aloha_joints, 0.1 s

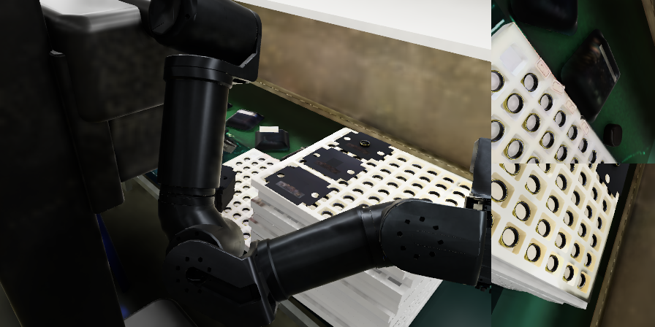R joints 25 -19 -61 -115 3 30 89, 257 -532 262, 71 41 -57, 49 -87 -2, 107. L joints -20 64 -75 -105 48 -2 9, 359 167 61, 59 -56 -58, -68 -73 0, 0. Camera -327 -683 707, 56 63 -54, 75 -66 0
[-0.347, 1.116, -1.312, -1.839, 0.841, -0.032, 0.151, 0.00, 0.430, -0.324, -1.064, -2.000, 0.055, 0.517, 1.545, 1.00]

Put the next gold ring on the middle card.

[-0.373, 1.052, -1.304, -1.787, 0.842, -0.005, 0.145, 0.00, 0.430, -0.324, -1.064, -2.000, 0.055, 0.517, 1.545, 1.00]
